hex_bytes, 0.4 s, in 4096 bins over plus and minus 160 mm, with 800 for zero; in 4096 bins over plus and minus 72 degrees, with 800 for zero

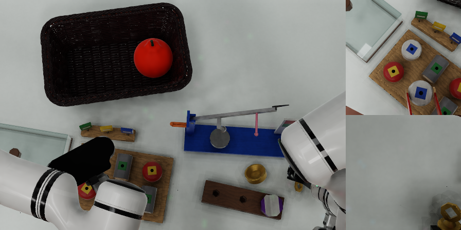R 258 990 181, -4 93 37, -97 -13 22, 28. L -91 888 104, -8 98 15, 87 0 49, 43. Camera 1025, 0 96 29, 100 0 0

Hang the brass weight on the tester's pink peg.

7DA80C76E7FF8027FCFFF800800800800800800727
